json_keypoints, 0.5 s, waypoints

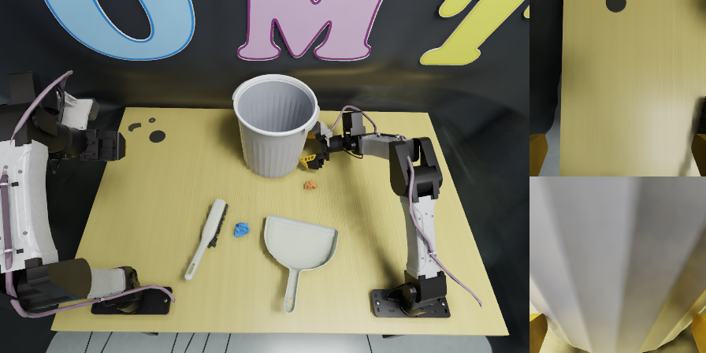R 488 -105 56, 5 96 -26, 100 -3 7, 94. L 270 413 317, 48 -1 -87, 1 -100 2, 94. Camera -153 35 882, 53 -1 -85, 1 -100 2
{"right": {"points": [482.3, -220.4, 88.2, 431.0, -103.1, 52.5, 544.7, -106.4, 60.4]}, "left": {"points": [211.9, 413.8, 422.4, 270.8, 355.6, 318.5, 269.3, 469.5, 316.4]}}

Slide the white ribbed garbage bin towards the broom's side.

{"right": {"points": [482.1, -218.2, 85.6, 431.1, -101.1, 49.0, 544.8, -104.9, 56.1]}}
